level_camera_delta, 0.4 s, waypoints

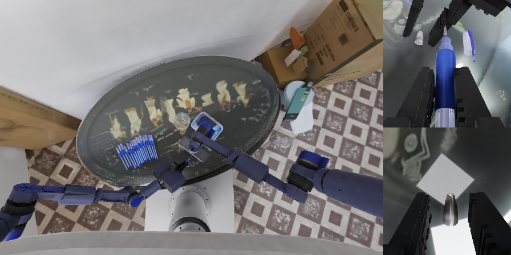R 16 915 75, 1 100 -1, 80 -1 -60, 19. L -32 877 8, 72 45 54, 70 -49 -52, 10. Base. Head 0 76. Camera 932, 0 97 22, 100 0 0

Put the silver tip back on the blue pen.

R500504500500500500502 L500500500500500500490 B500500500
